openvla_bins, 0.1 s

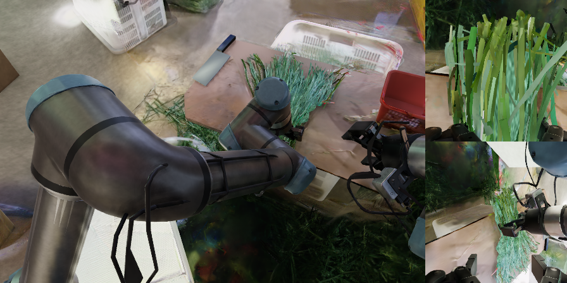R 314 13 735, -25 -8 97, -65 -72 -22, 71. L 202 -17 1018, 23 29 93, -91 -26 31, 75. Camera 853, -9 -59 -81

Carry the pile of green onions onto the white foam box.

118 131 140 130 124 139 208 118 132 126 129 132 133 103
